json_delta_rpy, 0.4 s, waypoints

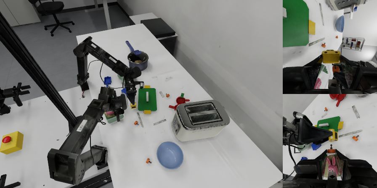R 207 -99 115, 58 31 -75, -16 -86 -48, 23. L 266 -95 101, -16 -87 -47, -10 -46 88, 54. Camera 123 -568 798, 24 58 -78, 92 -39 0

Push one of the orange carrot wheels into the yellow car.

{"right": {"position": {"x": 3.7, "y": -1.5, "z": 0.0}, "rotation": {"roll": -0.6, "pitch": 0.1, "yaw": 0.3}, "grip": 0.00}, "left": {"position": {"x": -0.7, "y": 1.2, "z": 0.0}, "rotation": {"roll": 0.0, "pitch": 0.0, "yaw": -0.1}, "grip": 0.16}}
